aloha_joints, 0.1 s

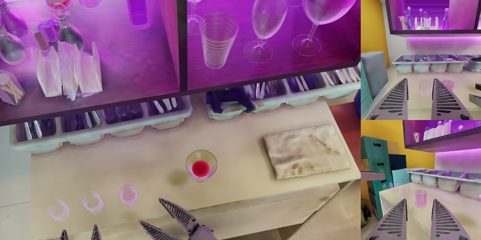R joints -74 -20 -40 -81 -1 30 -4, 337 97 72, 76 63 -17, 64 -77 0, 64. L joints 104 28 13 -96 -14 -44 18, 310 270 125, 98 -3 -17, -3 -100 0, 62. Camera 66 87 985, 50 -10 -86, -20 -98 0
[1.823, 0.497, 0.219, -1.671, -0.241, -0.765, 0.315, 0.52, -1.297, -0.346, -0.697, -1.411, -0.020, 0.532, -0.077, 0.53]

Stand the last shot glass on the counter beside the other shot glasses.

done
